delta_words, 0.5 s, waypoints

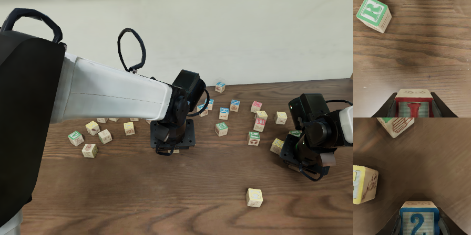R 325 466 358, 26 88 40, 84 -1 -53, 30. L -15 420 386, -1 89 46, 100 -1 5, 29. Camera 491, -1 65 76, 100 1 0

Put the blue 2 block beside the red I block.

R right 0 close 15 L left 2 away 8 tipaway 1 ccw 2 tipleft 2 close 15
